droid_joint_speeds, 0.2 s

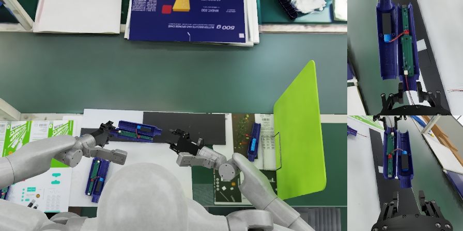R joints -10 47 -33 -112 -11 -10 15, 345 -37 115, 52 81 -29, 75 -26 61, 37. L joints 65 112 -26 -127 -10 19 -7, 366 190 123, 50 -38 -78, -75 26 -61, 24. Camera 24 -31 1277, 33 -1 -94, -1 -100 1

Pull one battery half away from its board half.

[0.05, -0.08, -0.04, 0.05, -0.04, 0.02, 0.01, 0.47, 0.00, 0.00, 0.00, -0.01, 0.00, 0.01, 0.00, 1.00]
